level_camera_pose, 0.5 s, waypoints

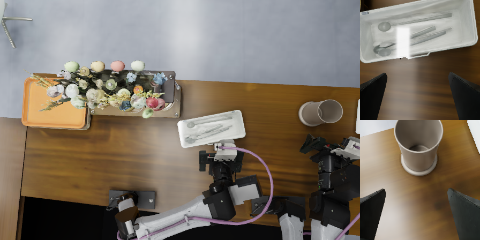R 410 765 -37, 32 50 81, 93 0 -36, 87. L 53 760 -82, -5 70 71, 100 5 2, 87. Camera 925, -11 99 5, 99 11 0
R603691241532550581593500464087 L513690229495570571600505502087

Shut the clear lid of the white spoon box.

done
